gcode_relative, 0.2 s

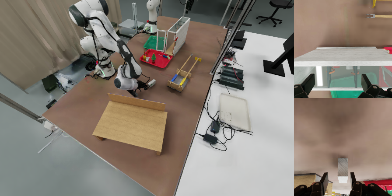R 475 -527 59, 23 73 -64, -96 29 -2, 46. L 520 291 402, 0 1 -100, -4 -100 -1, 87. Camera 846 -1158 864, -30 51 -81, 87 48 -2

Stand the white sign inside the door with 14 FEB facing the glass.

T1 G91 G1 X0.0 Y0.0 Z0.0 A0.0 B0.0 C0.0 S46.1
T2 G91 G1 X0.0 Y0.0 Z0.0 A0.0 B0.0 C0.0 S87.5
